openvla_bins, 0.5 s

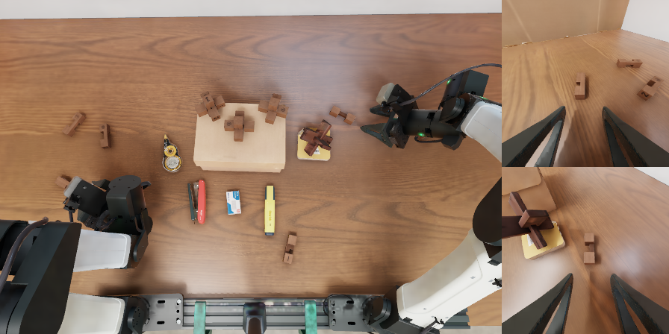R 288 -114 708, -64 -18 75, 49 -84 22, 52. L -372 64 678, -80 -31 51, 47 -85 22, 52. Camera 705, -1 -25 -97

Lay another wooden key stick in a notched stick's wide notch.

105 131 151 123 127 128 146 110 127 134 126 129 124 145
